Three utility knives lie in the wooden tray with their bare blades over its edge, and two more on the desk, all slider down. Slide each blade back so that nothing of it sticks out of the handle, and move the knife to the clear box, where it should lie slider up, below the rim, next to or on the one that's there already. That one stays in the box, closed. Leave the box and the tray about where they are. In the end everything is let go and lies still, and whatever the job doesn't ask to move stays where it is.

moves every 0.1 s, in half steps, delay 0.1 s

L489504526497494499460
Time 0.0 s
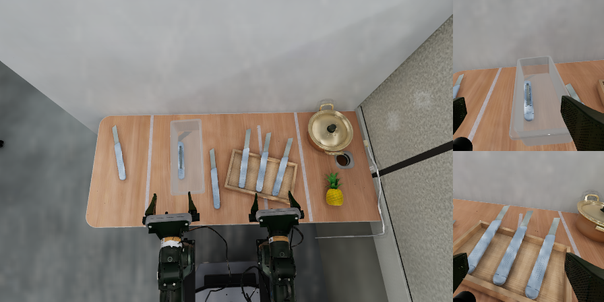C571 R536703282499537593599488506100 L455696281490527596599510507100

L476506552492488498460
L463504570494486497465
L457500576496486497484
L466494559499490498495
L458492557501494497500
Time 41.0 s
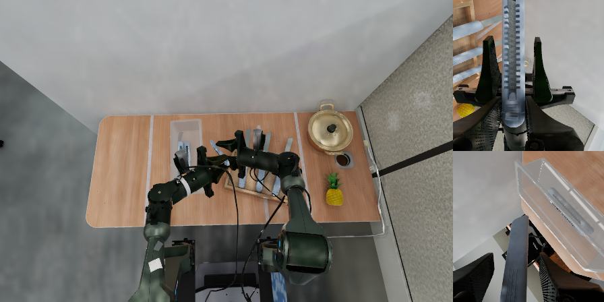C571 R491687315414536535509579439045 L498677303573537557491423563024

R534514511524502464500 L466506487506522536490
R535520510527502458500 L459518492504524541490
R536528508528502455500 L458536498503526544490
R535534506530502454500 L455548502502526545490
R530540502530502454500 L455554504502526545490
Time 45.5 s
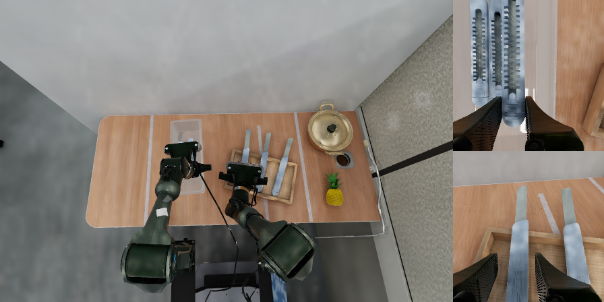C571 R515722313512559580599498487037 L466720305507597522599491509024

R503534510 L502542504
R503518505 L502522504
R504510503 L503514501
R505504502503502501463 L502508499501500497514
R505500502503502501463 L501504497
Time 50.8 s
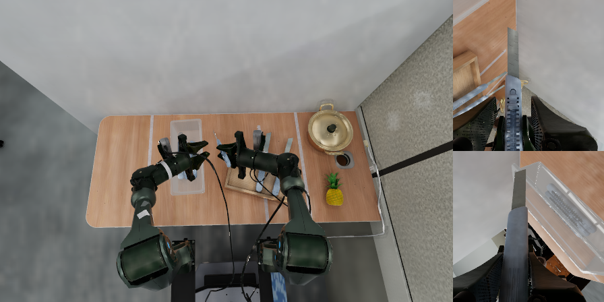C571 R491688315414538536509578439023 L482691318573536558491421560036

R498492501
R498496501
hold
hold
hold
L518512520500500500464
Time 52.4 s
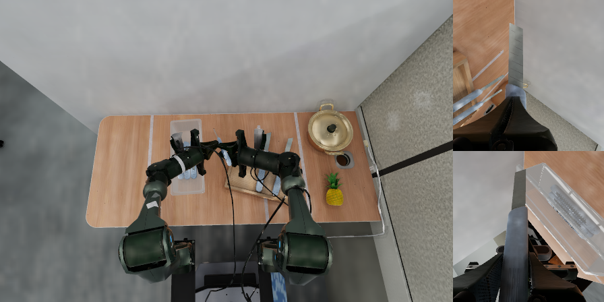C571 R492687316415537537508579440023 L491694324572536559491421560000

R497500495 L526468452
R498500496 L530464443499508498500
L529464441498508501500
L531464440498508501500
L533464439497508499500
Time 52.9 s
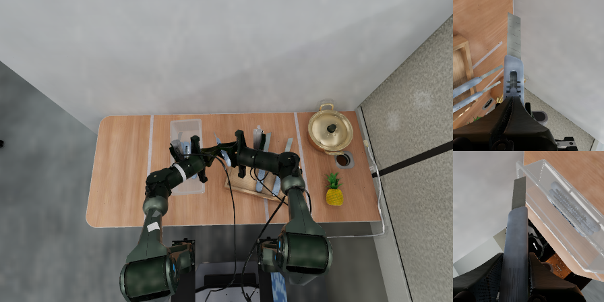C571 R491687315414536536508579440023 L492687315570536561490420559000

L533462439497508499500
L533464439497508499500
L531462440497508499500
L530462443497508499500
L526468452497508499500
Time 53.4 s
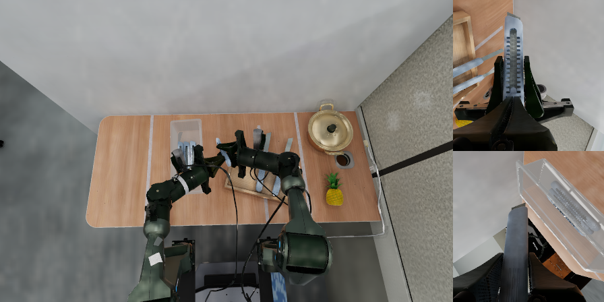C571 R491687315414536536508579440023 L495679306571536561490420559000

L523476463497508499500
L516484475497506499500
L512490484500506500500
L499502498500508500540
L490508507500508500540
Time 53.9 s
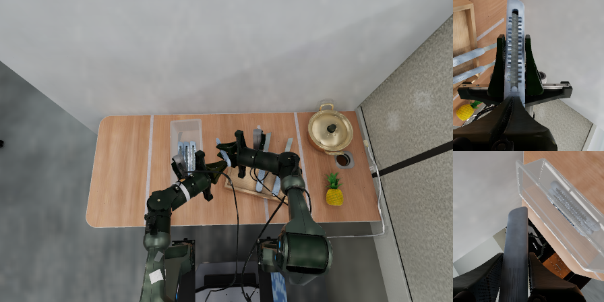C571 R491687315414536535509579440023 L497675300571536560490421560006

L484512513501506502528
L488512520500500500509
L497512524
L505510522
L511508519
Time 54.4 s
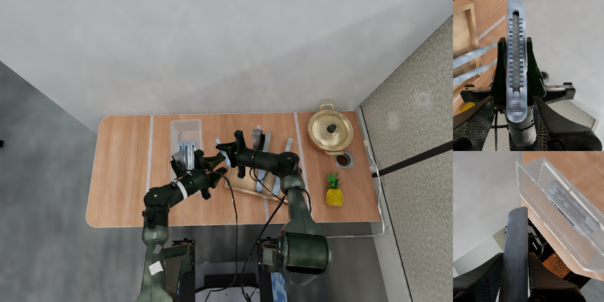C571 R491687315414536535509579440023 L497677301574535557492420560040

L511508517
L511508517
L511508517
L506508515
L501508515
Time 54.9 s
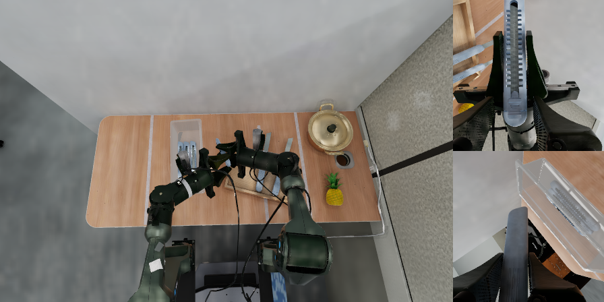C571 R491687315414536535509579440023 L500677302574535557492420560040

L500506512
L500506512497498504460
L497506511497498504460
L497506511499496503476
L497506511499498503478
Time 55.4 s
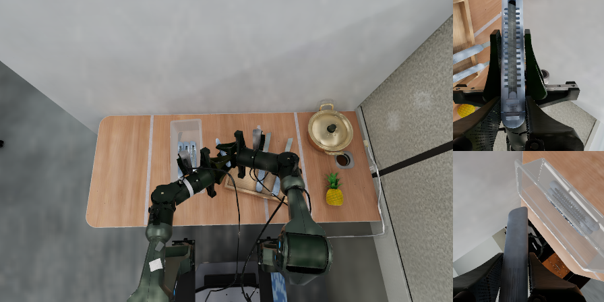C571 R491687315414536535509579440023 L501677303574535557492420560024

L497508511497498504478
L496506509499498503478
L495506507
L496504505
L496504505
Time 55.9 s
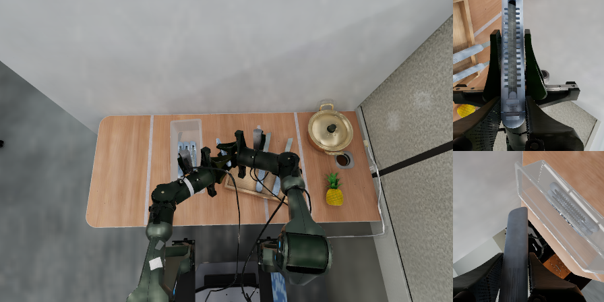C571 R492687315414537536509579439023 L501677303574535557492420560024

L497502504
L497502504
L497502504
L496500502
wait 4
R499498498501500502523
R499500498500500500523
R499500498500498500518
L508494493
L509492491500504496490
L509492491500504496490
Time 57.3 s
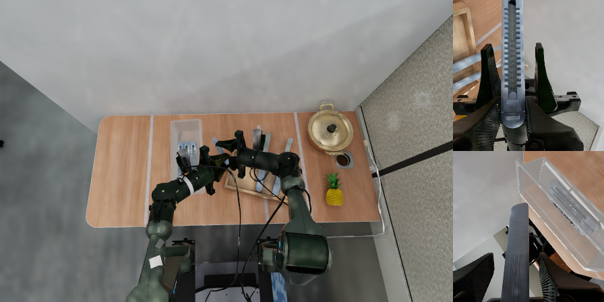C571 R491687315413536535508579440045 L499679305571537559493420560024

L508492493
R515504506508502486500 L493494490500508509490
R527506508515502474500 L478494489501512522490
R540514510523504463500 L464504492501518536490
R549520510524506457500 L456514494502520542490
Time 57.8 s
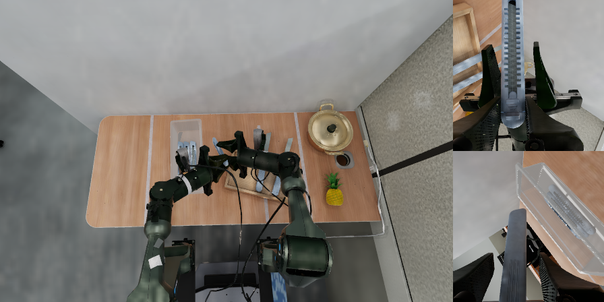C571 R493688315416540536514581443045 L498678304572542555501420560024

R554528507526506456500 L453528501502520545490
R557534505525506454500 L450538504500520546490
R559540500525504454500 L450544509500520546490
R561542499524504455500 L447546511501522547490
R560542497525504454500 L446546513502522546490
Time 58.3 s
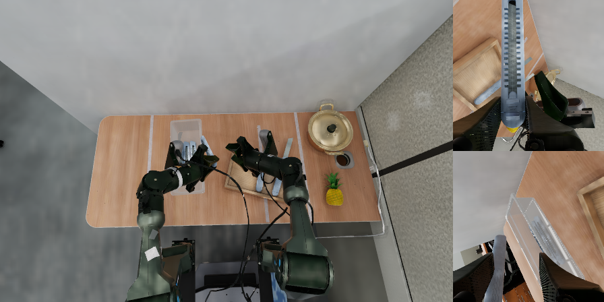C571 R502693315431555546537582457045 L489683304564562545533424556024

R561542499525506454500 L444546514502522546490
R560540497525506454500 L445546516502520546490
R563538498525506454500 L445544516502520546490
R560534497525504454500 L445544516502520546490
R560532497524504453500 L447542520505522547490
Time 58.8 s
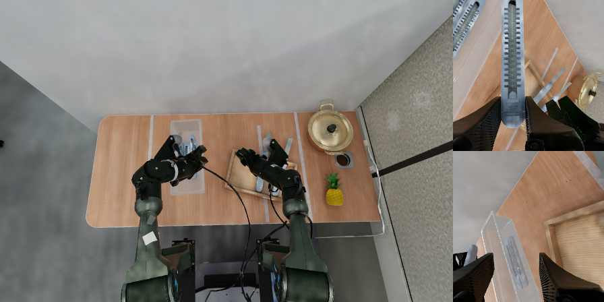C571 R512700313449564557560574470045 L478693305549580536563440549024

R558530498524506453500 L446540522506522549490
R555528497524506453500 L445536525506522549490
R552522495524504453500 L448534526508520548490
R548516497523506454500 L450532525508520548490
R545510496521506455500 L453530526508522548490
